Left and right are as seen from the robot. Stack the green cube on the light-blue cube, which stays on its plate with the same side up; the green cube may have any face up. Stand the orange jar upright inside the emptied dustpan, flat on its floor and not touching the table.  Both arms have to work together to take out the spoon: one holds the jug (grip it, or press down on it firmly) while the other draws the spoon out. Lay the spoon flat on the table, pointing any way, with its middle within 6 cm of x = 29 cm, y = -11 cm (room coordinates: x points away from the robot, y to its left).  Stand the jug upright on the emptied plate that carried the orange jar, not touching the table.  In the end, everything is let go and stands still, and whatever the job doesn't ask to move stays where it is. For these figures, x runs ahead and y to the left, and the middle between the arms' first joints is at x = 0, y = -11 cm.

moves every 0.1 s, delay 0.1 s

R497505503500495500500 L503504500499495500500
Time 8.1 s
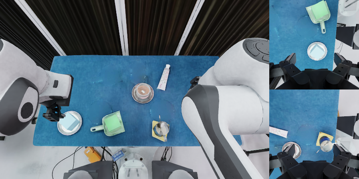C568 R555638290500600501502501400085e560556170 L433638288500600501501501400085e435556168

R493509506500491500500 L506508499499490501500
R488516511500484500500 L512515499497483501500
R484523515500479500500 L516521499496477502500
R482528517500475500500 L519527499495473502500
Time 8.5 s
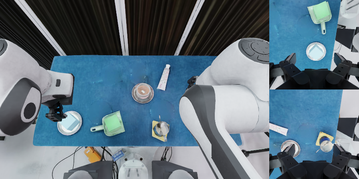C568 R553639291500600501511501401085e560555172 L434638288499600500510500401085e436556169

R481531518499473500500 L519530500495471502500
R482532518499473500500 L519531500495471502500
R483532518499472500500 L519531500496470502500
R484531519500472499500 L519530500496470502500
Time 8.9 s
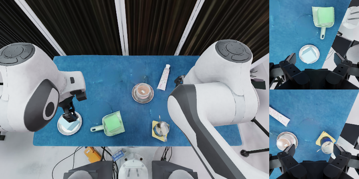C568 R547646296500600501536501407085e562551180 L440645287497600496536497407085e439554173

R484530519500472499500 L519529499496470501500
R484530519500472499500 L519529499495470501500
R484529520500472499500 L518529499495470501500
R484529521500472499500 L518530500495470502500
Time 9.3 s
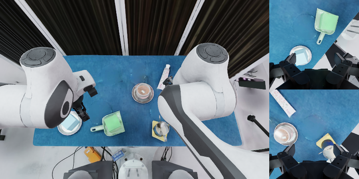C568 R541654300500600501559501420085e562549190 L445652287497600491561495421085e442552178

R484528522500472499500 L519530500495470502500
R484528522499472499500 L520530500495470502500
R484529523499472499500 L520529500495470502500
R484529523499472499500 L520529500496470501500
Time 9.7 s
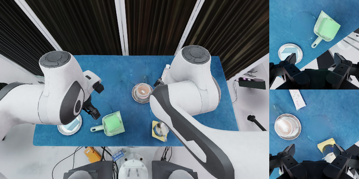C568 R536662305499600501579501438085e561547200 L451659286497599486581494441085e444550184

R483529523500472499500 L520529500496470501500
R483529523500472499500 L520529500495470501500
R483529523500472499500 L520529499495470502500
R483530523500472499500 L520529500495470502500
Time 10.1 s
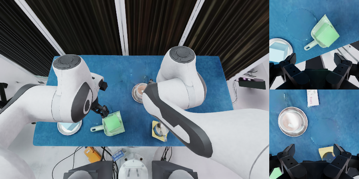C568 R530669310499600500593501462085e559547211 L456665286500598482594494467085e445549191

R483530523500472499500 L521529500495470502500
R482530523500472500500 L521529500495470501500
R482530523499473500500 L521528500495469501500
R481530523499473500500 L521528501495469501500
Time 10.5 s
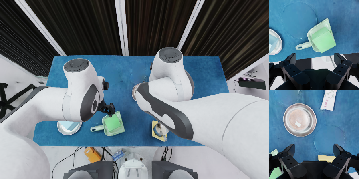C568 R525677315500600500599500489085e555548221 L461672285503598479600496495085e446548197

R481530523499474500500 L521528501495470501500
R485523518500481500500 L517522501496478500500
R487522515500483501500 L514521501496481500500
R488520512500485501500 L512520501496483500500
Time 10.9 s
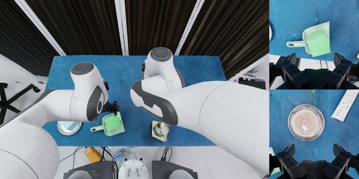C568 R521684320501600500599499512085e551551230 L466679285507597477598498520085e445548204

R489519511500486501500 L511520501497483500500
R490517509500488501500 L510518501497485500500
R492516507500491501500 L509516501497488500500
R493515506500492501500 L507515500498490500500
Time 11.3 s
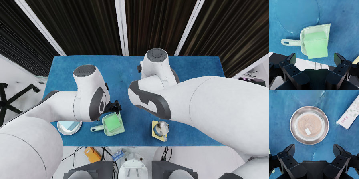C568 R519688322501600500597499525085e548553235 L468683285509597476594499533085e445548209

R495514504500494501500 L506514501498492499500
R495514504500494501500 L505514501498492499500
R496514504500494501500 L504514500498492499500
R496512504500495501500 L504512500498493499500
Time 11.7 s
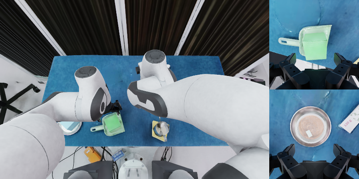C568 R518691323501600500595499530085e547554238 L469685286510597476592500538085e444548211

R497509503500497501500 L504510500499495499500
R497506503 L504507499499496499500
R497504503 L504506499499497499500
R497503503 L504505499
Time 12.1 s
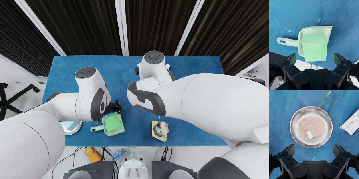C568 R517693323501600499594499533085e547555239 L469687286511596475591500542085e444548214

R498503502 L504505499
R498504502 L503505499
R498504501 L503505499
R498503501 L503505500
R499503501 L502504500
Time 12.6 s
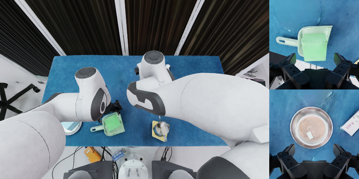C568 R517693323501600500594499533085e546555240 L469687286511596475591500542085e444548214

R499502501 L502503500
R499502501 L502503500
R499502501 L502503500
R499502501 L502503500
R499502501 L502503500
R499502501 L502503500
R500502501 L502503500
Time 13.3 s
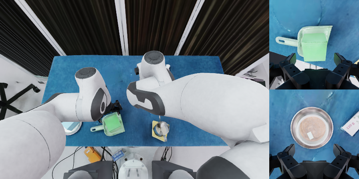C568 R517693323501600500594499534085e546555240 L469687286512596475590500543085e443548214

L501502500
hold
hold
hold
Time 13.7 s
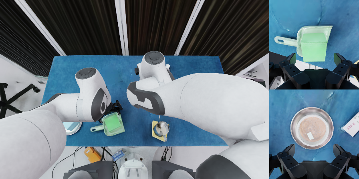C568 R517694324500600500594500534085e546555240 L470688285512596475590500544085e443548215

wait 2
R498512499 L501509497
R497524497 L501518494
R497535498 L501527491
R498542498 L501533488499501501500
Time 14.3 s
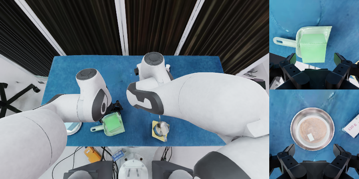C568 R516696324500600500594500534085e546556242 L470690285512596476590499544085e443548217

R498535504 L501534487
R496526510 L501534488
R494512517 L500530490
R492503522 L500527492
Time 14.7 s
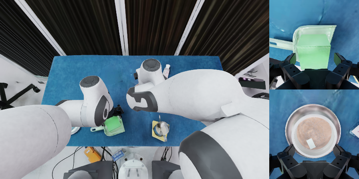C568 R516706324500600499594500534085e543560249 L471699283513596475590499544085e441549225

R492498522 L499519494
R493497521 L499512495
R495498513 L498506497501502501460
R498499505 L497503498501502501460
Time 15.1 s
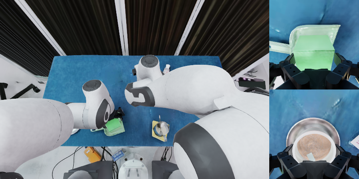C568 R513706331499600502594500534085e542563252 L472704281514596474589499545083e440551231

R500500500497500499500 L496501498501502502460
R501500497497500499500 L496501497501502502460
R501499496497500499500 L496501497501502502460
R501499496497500499500 L496501497501502502460
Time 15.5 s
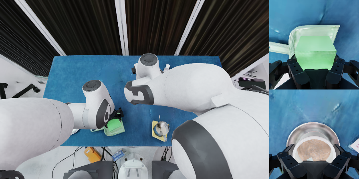C568 R513707333499600502594500534085e541563253 L472704282514596475589499545064e439551231

R501498496497500499500 L496501497500502502460
R501498496497500499500 L496501497
R501498496497500499500 L496501497
R501498496497500499500 L496501497
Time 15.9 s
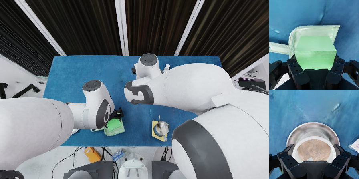C568 R513707333499600502594500534085e542564253 L472704282513596475590499544064e439551231

R501499496497500499500 L497501497
R501498497498500499460 L497501497
R501498498499500499460 L497501497
R501499498499500499460 L497501497
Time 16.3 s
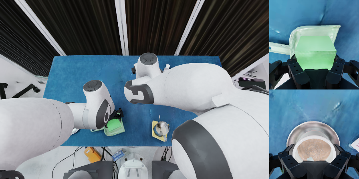C568 R513707332500600501594500534083e542564253 L472704281513596475590500544064e439551231

R501499498499500499460 L497501497
R501499498499500499460 L498501497
R501499498 L498501497
R501499498 L498501497
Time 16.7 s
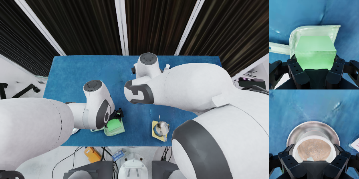C568 R513707332500600500594500534083e542564253 L472704281512596475590500543064e440551231

R501499498 L498501497
L498501497
L497490497500499500490
L497479497500497500490
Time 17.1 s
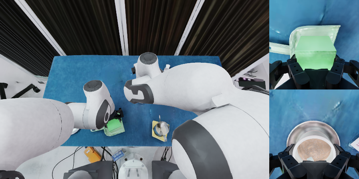C568 R513707332500600500594500534083e542563253 L472704281512596475590500543064e440551231

R500492499500499500490 L493465498500494500490
R500485499500498500490 L490452499500492500490
R500480499500497500490 L487447500501492500490
R495463494501493500490 L477446500502491500490
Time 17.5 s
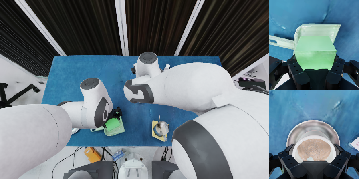C568 R513706332500600499594500534083e542563253 L470698281513596474587501549064e441549223

R490448489501489500490 L469449500502490499490
R483448479501487500490 L464459498502491499490
R478452470502487500490 L462468498502491498490
R477463465502487500490 L465476497501493497490
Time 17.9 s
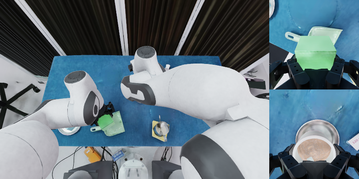C568 R509695330500600498591501542083e543559247 L461686282513596477582503558064e444548208

R476477459502488500490 L465482497500494497490
R475487457501489500490 L465486498500495497490
R476492457501490500490 L464488499500495497490
R475495458501490500490 L462491499500496498490
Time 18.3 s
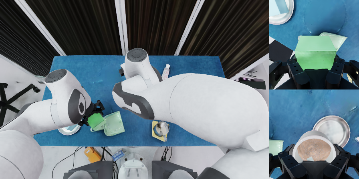C568 R500688320500600498585501552083e544554238 L451682282516596479576502565064e445548202

R474495459502491500490 L461492499500496498490
R474495461503491500490 L461494499500497498490
R473494461503492500490 L461494499500497498490
R472494461503493500490 L461494499500497498490
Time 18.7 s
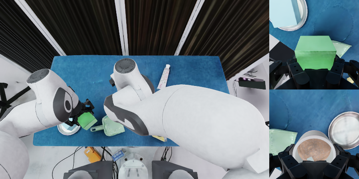C568 R492688309500600497580502560083e543553234 L441681283517596480572501569064e444548202

R473495463504493501490 L462495500500497498490
R472495463504493501490 L462495500500497498490
R472496463504493501490 L463496501500497497490
R472496464504494501490 L464496502499497497490
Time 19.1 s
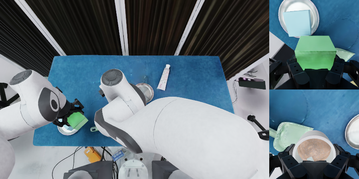C568 R481688296501600496574502568083e541552230 L428680282518597482567501574064e443547202

R475502469504494501490 L468497503499497497490
R480507474504495502490 L472498505499498497490
R485510481504496502490 L478498506500499497490
R488512486504497502490 L482499507500500497490
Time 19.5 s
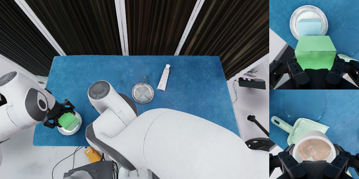C568 R474689286502600496568501573083e540552228 L419681281519597483563502577064e442547204

R490512491504498502490 L486499507
R491513495504499502490 L488500507500501497490
R493513498504499503490 L489501507
R494514500504500503490 L490502507
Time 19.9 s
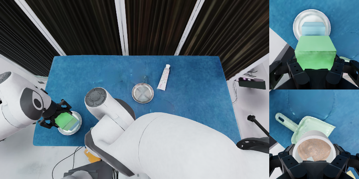C568 R472691282503600497565501576083e539552228 L415681282520596482562502579064e440547206

R495514501503500503490 L490502507501501498490
R496514501503500502490 L490503507
R495513501503500502490 L490503507
R495510501503501502490 L492501507
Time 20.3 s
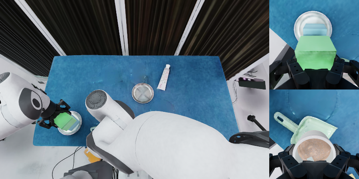C568 R472694282502600497564501577083e537553230 L414682282520596482561502579064e439547208

R495507502503501503490 L493500507
R495505502503501503490 L494499507
R495503502503501503490 L494498507
R495502502503501503490 L495498507
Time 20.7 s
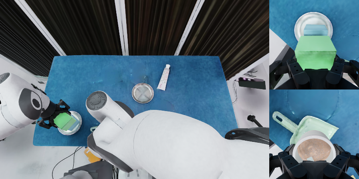C568 R472696282503600497564501577083e537554231 L413683282520596482561502580064e438547208

R495502502503501503490 L495498507
R495502502503501503490 L496498506
R495502502503501503490 L497499504
R496502502503501503490 L497499504
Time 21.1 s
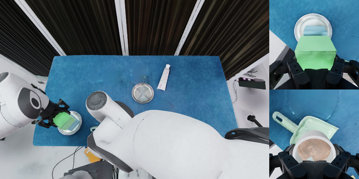C568 R471696282503600497564501577083e537554231 L412683282520596483561501579064e438547209

R497502501503501502490 L498498504
R499502500 L498498504
L498498504
L498498503
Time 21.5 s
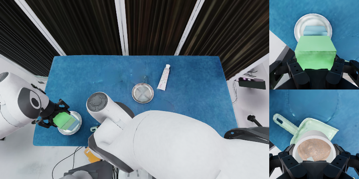C568 R471696282501600499564500577083e536554231 L412683282520596483561501579064e438547209

L498498503
L498499503
L499499503
L499499502
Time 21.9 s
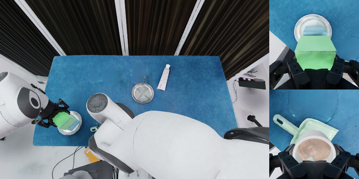C568 R470697282500600500565500576083e536554231 L412683283520596483562501579064e438547209

L499499502
L499499502
L499499502
L499499502
L500499502
hold
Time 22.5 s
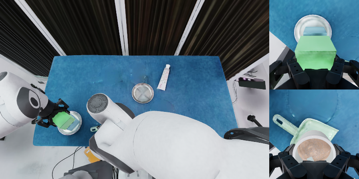C568 R470697282500600500565500576083e536554231 L412683283520596483562501578064e438547209

hold
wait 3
L499505501
L497512502
L497516502
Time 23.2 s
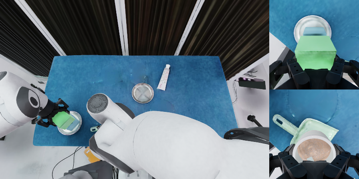C568 R470697282500600500565500576083e536554231 L411683283521596483562500578064e437547210

L496519503
L497515503
L498510503
L498505503
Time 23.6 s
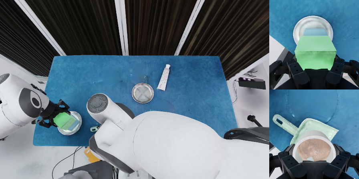C568 R470697282500600500565500576083e536554231 L411687283522596482562500578064e434547214

L498502503
L498501502501499501521
L499501501501499501521
L499501500500499500521
